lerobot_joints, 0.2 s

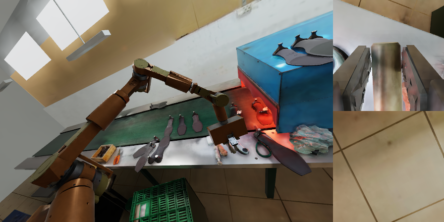R joints 116 -89 -69 -79 11 51 -7, 524 -415 -345, 34 2 -94, 1 -100 -1, 84. L joints 136 -64 -134 -83 -129 44 85, 695 177 77, -18 -18 -97, -72 69 0, 17. Base. Head 45 40. Camera 327 24 617, 52 71 -47, 59 -70 -40
{"right_j1.pos": 116.3, "right_j2.pos": -89.2, "right_j3.pos": -69.5, "right_j4.pos": -79.1, "right_j5.pos": 10.8, "right_j6.pos": 51.3, "right_j7.pos": -6.9, "right_grip.pos": 100, "left_j1.pos": 135.8, "left_j2.pos": -64.4, "left_j3.pos": -134.0, "left_j4.pos": -82.7, "left_j5.pos": -129.3, "left_j6.pos": 44.2, "left_j7.pos": 84.5, "left_grip.pos": 20, "forward.pos": 0.0, "left.pos": 0.0, "turn_left.pos": 0.0, "pan.pos": 45.1, "tilt.pos": 39.9}

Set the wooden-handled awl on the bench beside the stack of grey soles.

{"right_j1.pos": 116.3, "right_j2.pos": -89.2, "right_j3.pos": -69.5, "right_j4.pos": -79.1, "right_j5.pos": 10.8, "right_j6.pos": 51.3, "right_j7.pos": -6.9, "right_grip.pos": 100, "left_j1.pos": 135.5, "left_j2.pos": -63.8, "left_j3.pos": -133.6, "left_j4.pos": -83.4, "left_j5.pos": -129.3, "left_j6.pos": 43.9, "left_j7.pos": 85.0, "left_grip.pos": 0, "forward.pos": 0.0, "left.pos": 0.0, "turn_left.pos": 0.0, "pan.pos": 45.0, "tilt.pos": 39.9}
